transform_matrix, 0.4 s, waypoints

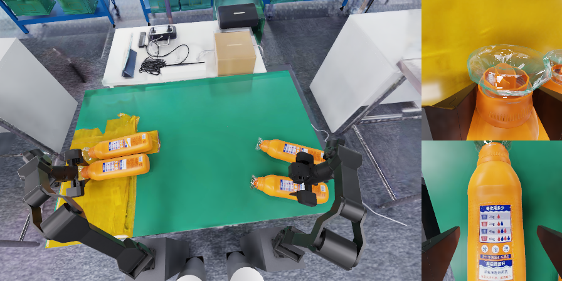R 211 -317 96, 8 36 -93, 96 -27 -2, 86. L 343 512 44, 35 -13 -93, 94 8 34, 49. Camera 13 -8 834, 48 -2 -87, -8 -100 -2
right matrix: 0.258 0.963 0.077 0.211 0.894 -0.268 0.359 -0.317 0.366 -0.024 -0.930 0.096; gripper: 0.086
left matrix: -0.032 0.938 0.345 0.343 0.988 0.081 -0.130 0.512 -0.150 0.337 -0.930 0.044; gripper: 0.049

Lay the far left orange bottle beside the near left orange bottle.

right matrix: 0.260 0.963 0.077 0.213 0.894 -0.270 0.358 -0.304 0.365 -0.024 -0.931 0.075; gripper: 0.085
left matrix: -0.032 0.938 0.345 0.343 0.988 0.081 -0.130 0.511 -0.150 0.337 -0.930 0.044; gripper: 0.079
